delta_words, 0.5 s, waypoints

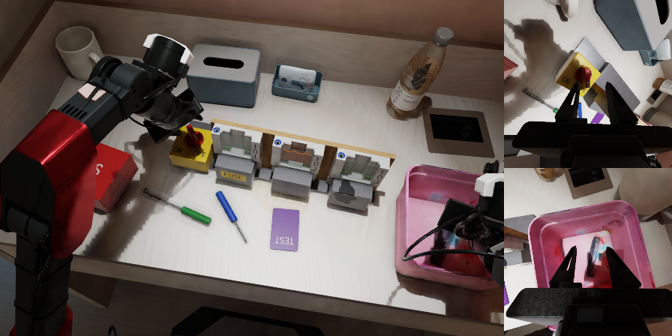R 366 581 254, 29 72 63, 91 0 -41, 48. L -122 584 440, 21 89 40, 82 -38 43, 41. Camera 692, 0 86 51, 100 0 0

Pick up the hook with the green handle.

R left 139 up 20 away 5 tipnear 1 ccw 27 open 1 L right 0 tipaway 0 open 1
